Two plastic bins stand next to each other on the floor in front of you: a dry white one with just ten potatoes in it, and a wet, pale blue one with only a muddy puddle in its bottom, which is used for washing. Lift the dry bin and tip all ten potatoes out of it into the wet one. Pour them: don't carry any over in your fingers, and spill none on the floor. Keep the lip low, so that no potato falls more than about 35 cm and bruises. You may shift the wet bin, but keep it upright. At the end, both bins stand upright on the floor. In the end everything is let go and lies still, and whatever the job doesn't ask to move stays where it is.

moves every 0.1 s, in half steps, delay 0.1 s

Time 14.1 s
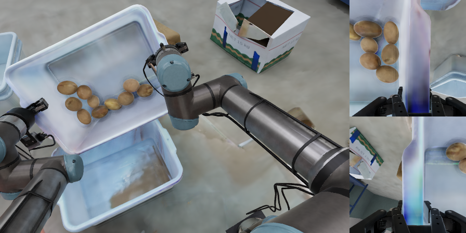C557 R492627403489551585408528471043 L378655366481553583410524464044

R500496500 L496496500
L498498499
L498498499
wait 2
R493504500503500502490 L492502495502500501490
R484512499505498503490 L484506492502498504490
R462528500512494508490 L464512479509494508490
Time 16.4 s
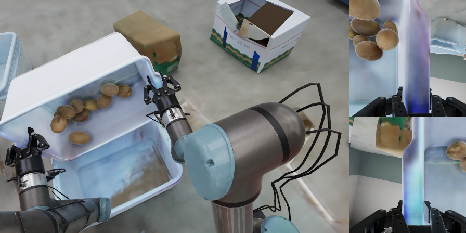C557 R482647391462493592408517463043 L371663340454495588412517455045

R516504475521496511490 L516496472523496512490
R515500476521496511490 L515492474521496511490
R515494481521496511490 L514486478521498511490
R514490483521496511490 L513482480521498511490
R513486487521496511490 L514478483523496512490
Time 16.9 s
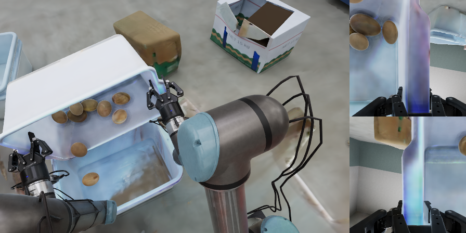C557 R484646387461480590408515463043 L373662336453481586412517455045

R513484491521496511490 L515474484523496512490
R514482493521496511490 L514470485523496512490
R514482493520496513490 L516466486522496514490
R516482494520496513490 L517462485520496513490
R517482492519496515490 L517460485519496515490
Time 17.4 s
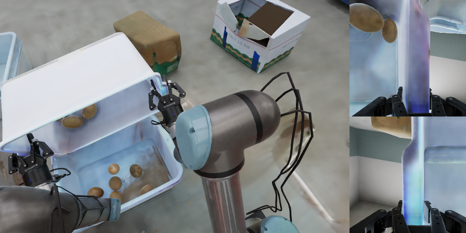C557 R486643385460468586408514463043 L375658334452469582412516455045

R518484490519498515490 L520458484519498515490
R522486488519498515490 L520458484519498515490
R521490490517498514490 L520464484516498515490
R521494490514500511490 L519468486515500514490
R516498494509500508490 L515478491510500511490
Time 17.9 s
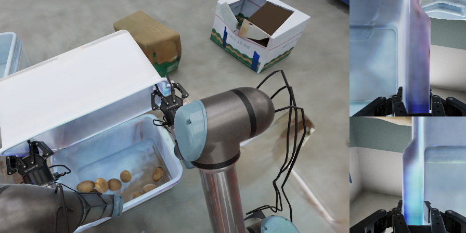C557 R488640383462455581408510462043 L377651331454457577412514455045

R511502498506500506490 L510486495507500507490
R507504500 L508494498
R505504503 L506498502
R502506504 L503500502
R502506504 L503502502
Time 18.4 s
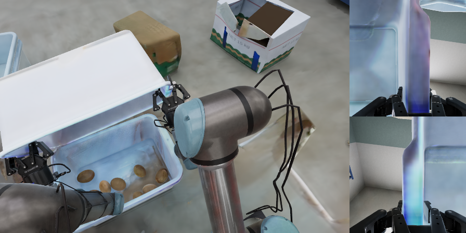C557 R490639382463451579408509462043 L378649330455453576411513455045

R501506506 L502502504
R501506506 L502502504
R501506506 L502502504
R501506506 L503502502
R501506506 L503502502
R502506504 L503502502
R502506504
R502504504
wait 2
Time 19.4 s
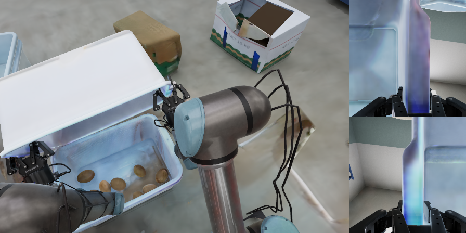C557 R490640383463452580408509463043 L379649330455453576411513456044

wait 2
R509500501497502498490 L506498506497502498490
R518500505492502497490 L514496511492502497490
R545498512483506494490 L535494530483506494490
R567492517478508490490 L553490546476510489490
R604492527464514486490 L585488571464514486490
R633492533454518482490 L608486591454518482490
R653494536447520483490 L626486603448520481490
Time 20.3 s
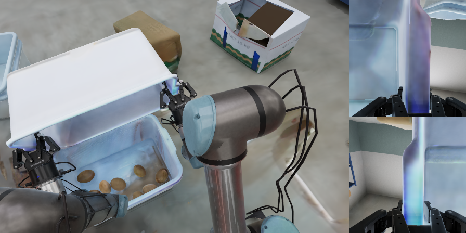C557 R500640386465465587406509466043 L387648338457465583410511459044

R666498538443520482490 L638486610444520480490
R670500536441520484490 L643488606441520481490
R670502531441520484490 L644488602441518484490
R665502528445518486490 L642490594443518485490
R660502525447518487490 L640490590445516486490
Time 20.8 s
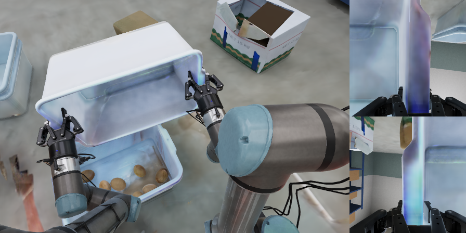C557 R525641393473496596404509474043 L408647354465496594407509466044

R655500521448516488490 L638490582447516487490
R652498519450514489490 L634488577448514488490
R649494515452514490490 L634488569450512489490
R648492514453512491490 L634486565452512490490
R651490514453512491490 L636486562453512491490
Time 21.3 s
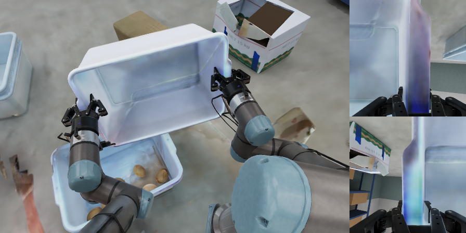C557 R546642397481522596403508479043 L427646366473521594405506471043

R652490512453512491490 L640486559453512491490
R657492511453510491490 L647488556450512492490
R663494510450510492490 L652490555449510491490
R671500508448510493490 L662496552446510491490
R678504505444510490490 L670502550442510491490
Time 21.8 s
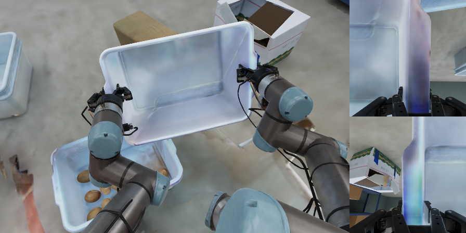C557 R570642399489546588402508483043 L449644376480546587403504476043

R685518500441512493490 L677514547439510492490
R692530497437512490490 L683528544434510491490
R691554492433512493490 L684552540432512492490
R688574488431512493490 L683572534429512492490
R683602482428510494490 L677598528428512494490
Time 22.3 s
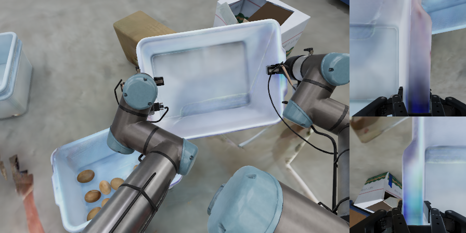C557 R601647400497575566401507488043 L479648384488574566402501482043

R676622478428510494490 L670620524427512496490
R664644475431510496490 L659642519429510495490
R654660471434510496490 L649660515431510496490
R642674468440510497490 L637674512437510498490
R633684467444510498490 L628684511442510498490
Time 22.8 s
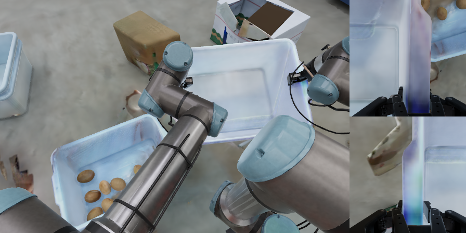C557 R626668396503594535401506491043 L504668388494593535401498488043

R622692466451510499490 L619694510449510498490
R613698468456510498490 L612700510453510499490
R605704470462510500490 L604706512461512498490
R598708473468510498490 L596710514467512500490
R584700476474510500490 L582702513474510500490
